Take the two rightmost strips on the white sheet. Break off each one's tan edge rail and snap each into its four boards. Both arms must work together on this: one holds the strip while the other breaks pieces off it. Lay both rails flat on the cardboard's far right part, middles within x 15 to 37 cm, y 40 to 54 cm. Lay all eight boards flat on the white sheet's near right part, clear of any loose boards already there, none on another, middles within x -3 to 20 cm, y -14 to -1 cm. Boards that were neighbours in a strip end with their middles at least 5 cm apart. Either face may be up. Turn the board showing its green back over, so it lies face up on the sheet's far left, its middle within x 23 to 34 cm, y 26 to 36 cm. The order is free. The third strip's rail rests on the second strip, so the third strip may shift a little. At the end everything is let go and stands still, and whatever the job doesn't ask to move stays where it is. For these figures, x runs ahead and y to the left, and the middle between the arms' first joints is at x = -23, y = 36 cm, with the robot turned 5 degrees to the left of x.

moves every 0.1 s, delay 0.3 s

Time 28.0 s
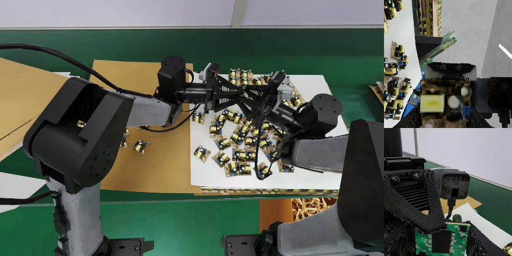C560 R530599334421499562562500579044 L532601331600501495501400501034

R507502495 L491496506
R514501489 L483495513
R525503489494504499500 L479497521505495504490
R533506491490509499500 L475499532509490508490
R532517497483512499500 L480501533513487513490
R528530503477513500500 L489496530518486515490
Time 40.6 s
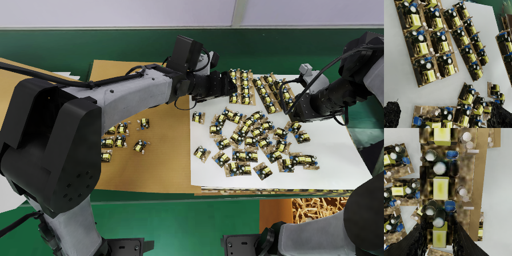C560 R573613320493596526599503515023 L526612344578555531563430467077

R484480469509512498490 L511460482499509477500
R484482468508512498490 L510461481499510477500
R484482467508513498490 L510462479498511477500
R484485463506513498490 L511463476497512476500
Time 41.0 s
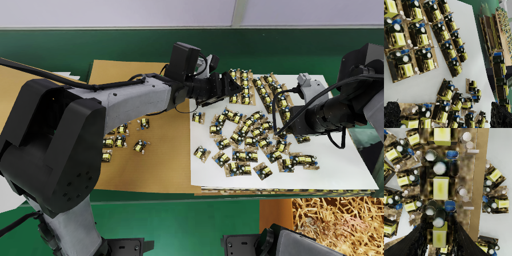C560 R566610311494595532600503509023 L529611342585545526552420470077

R490488468504512498490 L508467478498511479500
R498491479502511498490 L509470475497513479500
R505494489501509498490 L510472471495516478500
R507497494500508498490 L517476466493518478500
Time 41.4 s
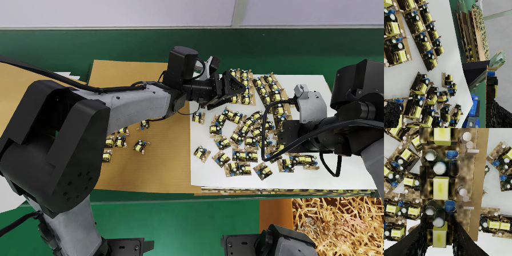C560 R557606300496591540600503503023 L532607337594530518534409475077

R507496496501506497490 L521484466493518480500
R507495496501506497490 L520491469494516485500
R507495497501505497490 L521493474496513490500
R507495497501505497490 L517493481499509493500
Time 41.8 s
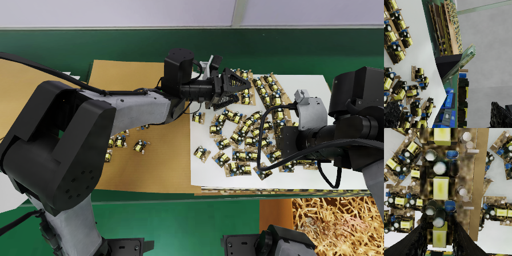C560 R555605297497591541600504499023 L534600334598515510517404478077

R507495497502505497490 L516494486501506495500
R507495497502505497490 L515494490502505496500
R507494497502504497490 L514493493503504496500
R507494497502504497490 L512492496504503496500
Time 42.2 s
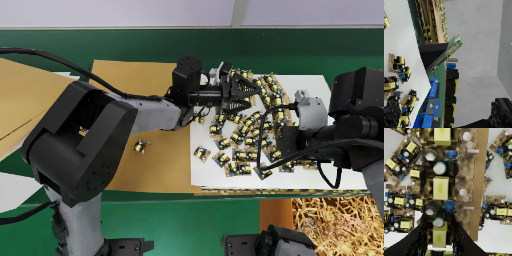C560 R556605297497591540600504499023 L541600328600505500505401485077

R507493498502504497490 L511493497504502497500
R508493498502505496490 L511495497503502497500
R507493497502505496490 L511495497503502497500
R507493497502505496490 L509497498502501497500
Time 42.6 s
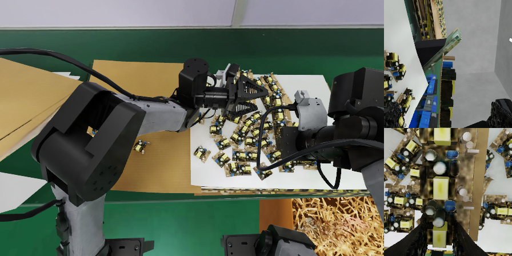C560 R556606297497592540600504498023 L545599326600504496503401486077

R507493498502504497490 L506497498502501498500
R507493498502504497490 L504497499503501498500
R507493498502504497490 L503496499503501497500
R508493497502505497490 L503496499503501498500
